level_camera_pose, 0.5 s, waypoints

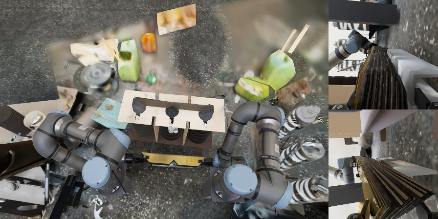R 243 1418 293, -97 23 2, 23 97 -6, 66. L -125 1410 317, 100 8 -2, -8 99 -7, 79. Camera 1061, -1 89 46, 100 1 0
R561855323403523502523597494066 L469852329600508498492599493079

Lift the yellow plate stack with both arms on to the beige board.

R565805328403523507523597496026 L474802337600507494493600495039
